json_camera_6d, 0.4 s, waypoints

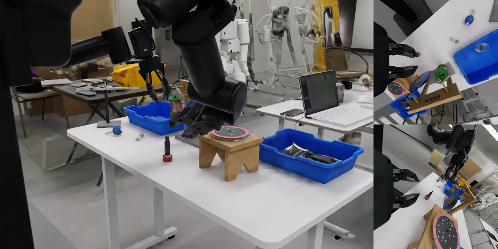R -23 11 1172, -42 20 89, 77 60 23, 41. L -94 -98 1414, 30 91 29, 94 -33 6, 30. Camera 540, -1 -96 -30
{"right": {"position": [-0.023, 0.011, 1.172], "rotation": [0.486, -0.774, 0.406, 0.767, 0.601, 0.227], "gripper": 0.041}, "left": {"position": [-0.094, -0.098, 1.414], "rotation": [-0.149, -0.258, 0.955, 0.942, -0.330, 0.057], "gripper": 0.030}}

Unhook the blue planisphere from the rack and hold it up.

{"right": {"position": [-0.023, 0.011, 1.172], "rotation": [0.486, -0.775, 0.405, 0.767, 0.600, 0.227], "gripper": 0.040}, "left": {"position": [-0.025, -0.113, 1.439], "rotation": [-0.464, 0.056, 0.884, 0.850, -0.252, 0.462], "gripper": 0.030}}
